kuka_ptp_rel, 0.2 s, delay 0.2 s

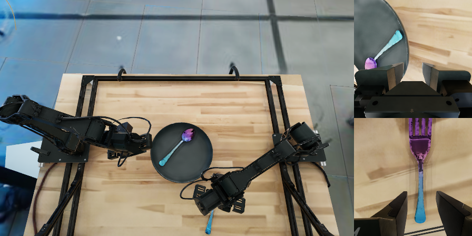R joints 31 114 81 -47 -7 138, -233 -123 56, -20 6 -98, -31 -95 0, 30. L joints -7 73 53 -43 -9 -108, -48 162 152, 4 -47 -88, -11 87 -47, 31. Camera -295 26 1030, 40 0 -91, 0 -100 0

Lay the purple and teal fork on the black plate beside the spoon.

R: PTP_REL {A1 -0.31, A2 0.28, A3 0.03, A4 -0.01, A5 -0.68, A6 -0.51}
R: GRIP(30.7)
L: GRIP(31.8)
